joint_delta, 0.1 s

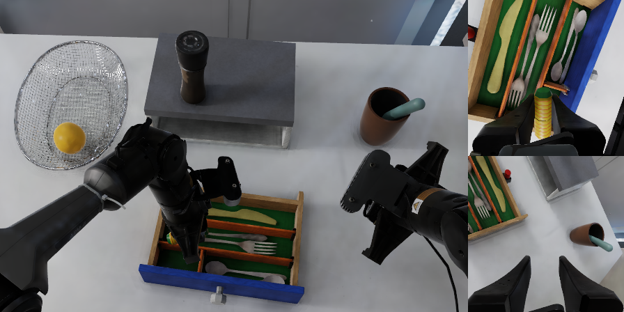R joints 21 68 -60 -1 52 -45, 294 -204 250, 56 15 -82, 76 -49 43, 33. L joints -35 106 -80 -15 67 46, 279 56 112, -11 -20 -97, -96 -21 15, 20. Camera 5 7 861, 49 -1 -87, 2 -100 3

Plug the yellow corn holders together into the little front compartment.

R500500500500500500501 L478483538539498587480
